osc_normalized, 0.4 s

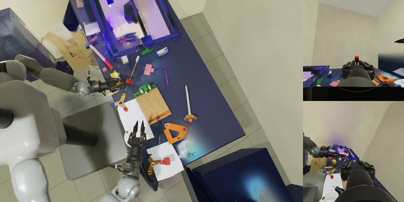R 462 -152 341, 46 87 -20, 85 -36 38, 29. L 481 118 216, 95 -25 17, -26 -96 4, 19. Camera 461 -308 1344, 9 23 -97, 93 -36 0

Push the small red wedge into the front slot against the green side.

[-0.002, 0.003, 0.001, 0.000, 0.000, 0.000, 0.33, 0.033, -0.058, -0.319, 0.029, 0.240, 0.200, 1.00]
